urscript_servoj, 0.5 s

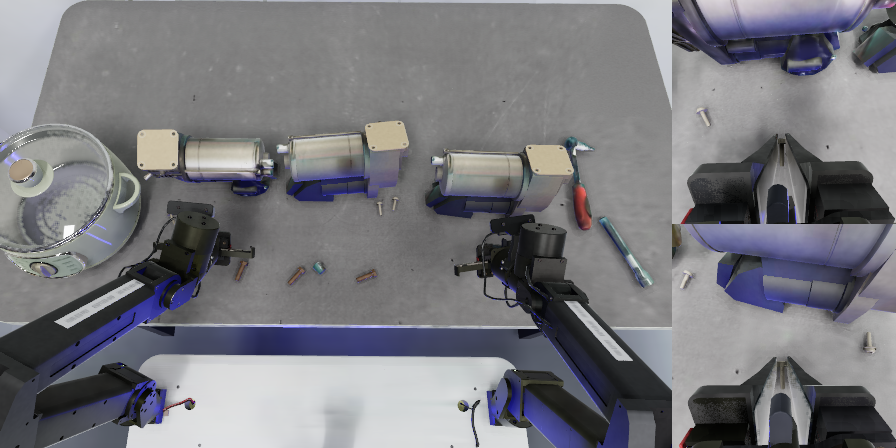R joints -2 68 20 -5 -8 -8, 273 -292 32, 58 12 -81, 15 -99 -3, 10. L joints -24 77 27 -3 -14 -15, 291 208 39, 60 -4 -80, -9 -100 -2, 10. Camera 9 -13 861, 35 0 -94, 0 -100 0
servoj([-0.0356, 1.1798, 0.3507, -0.0853, -0.1402, -0.1480]) # right
rq_move(225) # right
servoj([-0.4107, 1.3404, 0.4713, -0.0549, -0.2383, -0.2629]) # left
rq_move(225) # left

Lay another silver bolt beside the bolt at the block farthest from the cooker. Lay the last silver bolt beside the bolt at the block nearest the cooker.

servoj([-0.3181, 1.3816, 0.5038, -0.0407, -0.3506, -0.4457]) # right
rq_move(255) # right
servoj([-0.2194, 1.4443, 0.5570, -0.0042, -0.2568, -0.2922]) # left
rq_move(255) # left
